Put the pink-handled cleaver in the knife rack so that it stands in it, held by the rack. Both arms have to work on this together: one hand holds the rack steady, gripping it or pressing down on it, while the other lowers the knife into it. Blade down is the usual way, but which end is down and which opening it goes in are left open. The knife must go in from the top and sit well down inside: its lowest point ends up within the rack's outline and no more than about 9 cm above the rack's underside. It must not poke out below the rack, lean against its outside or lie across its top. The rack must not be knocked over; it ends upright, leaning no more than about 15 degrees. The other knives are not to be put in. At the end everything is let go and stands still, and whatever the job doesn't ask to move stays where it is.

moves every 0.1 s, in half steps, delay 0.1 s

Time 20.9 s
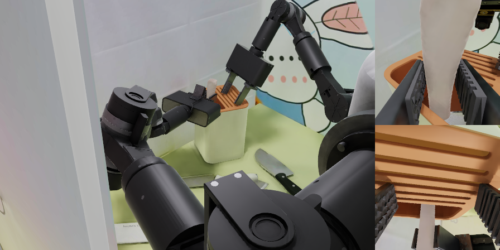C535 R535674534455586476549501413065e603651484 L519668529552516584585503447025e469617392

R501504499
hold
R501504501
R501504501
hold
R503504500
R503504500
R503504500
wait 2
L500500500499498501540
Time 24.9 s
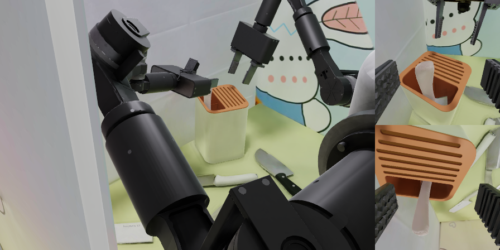C535 R540658537465591480550501413065e600642491 L514648519561534572576500435069e461581392

hold
hold
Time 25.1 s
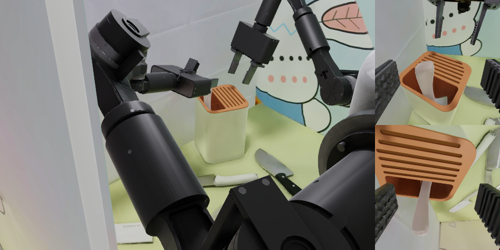C535 R540658537465591480550501413065e600642491 L514648519561534572576500435069e461581392

hold
hold
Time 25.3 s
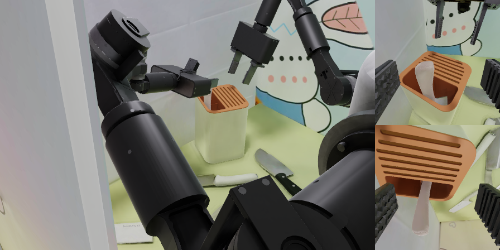C535 R540658537465591480550501413065e600642491 L514648519561534572576500435069e461581392

done
